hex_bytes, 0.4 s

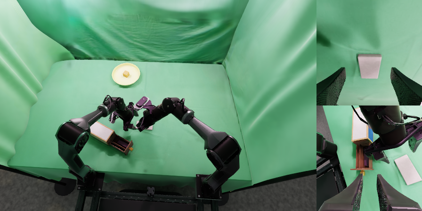R -71 826 356, -61 79 -3, 45 38 81, 22. L -116 968 428, 40 91 -6, 12 2 99, 75. Camera 1019, 1 88 48, 100 -1 0

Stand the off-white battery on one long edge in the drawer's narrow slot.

800800800800800800C3680C7FD8D67F38048013F2
